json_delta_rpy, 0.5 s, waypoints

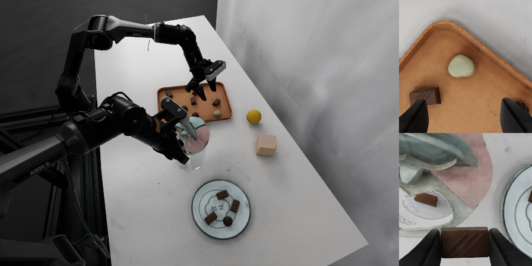R 317 -127 183, 40 9 -91, 41 -91 9, 35. L 503 120 106, 27 -34 -90, -86 -50 -7, 53. Camera 282 -425 681, 18 54 -82, 95 -32 0

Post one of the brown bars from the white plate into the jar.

{"right": {"position": {"x": 1.8, "y": 31.9, "z": 4.6}, "rotation": {"roll": -0.7, "pitch": -0.6, "yaw": 7.4}, "grip": 0.25}, "left": {"position": {"x": 36.5, "y": 23.4, "z": -23.9}, "rotation": {"roll": -1.5, "pitch": 3.2, "yaw": 6.6}, "grip": 0.54}}
